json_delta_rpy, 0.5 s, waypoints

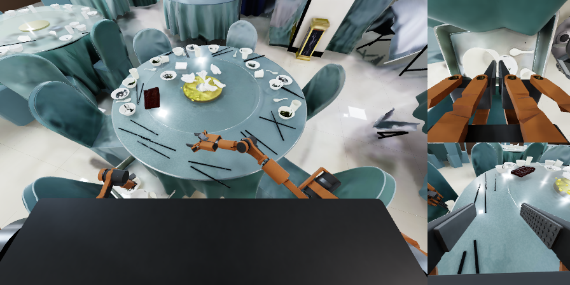R 512 121 142, 43 76 -48, 87 -49 1, 71. L 326 482 -77, 17 10 -98, -64 -75 -19, 3. Base. Camera 58 -1 823, 54 -1 -84, 0 -100 1

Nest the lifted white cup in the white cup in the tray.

{"right": {"position": {"x": -0.1, "y": 0.5, "z": 0.1}, "rotation": {"roll": -0.3, "pitch": 0.3, "yaw": 0.2}, "grip": 1.00}, "left": {"position": {"x": -157.7, "y": -45.2, "z": -72.8}, "rotation": {"roll": 1.0, "pitch": 3.8, "yaw": -0.6}, "grip": 0.00}, "base": {"forward": 0.0, "left": 0.0, "turn_left": 0.1}}
